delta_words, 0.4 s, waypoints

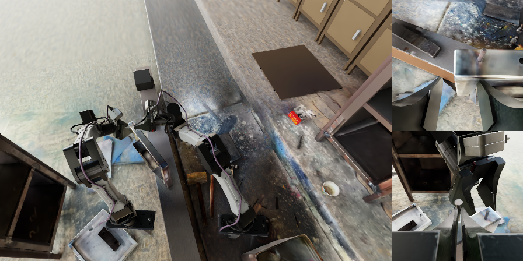R -277 775 544, -98 -10 -15, -16 1 99, 4. L -344 855 589, 72 37 59, 64 0 -77, 47. Camera 1362, 0 83 56, 100 0 0

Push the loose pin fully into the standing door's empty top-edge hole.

R left 2 down 10 away 5 tipnear 1 cw 1 tipright 1 close 4 L down 11 near 4 tipnear 1 close 44
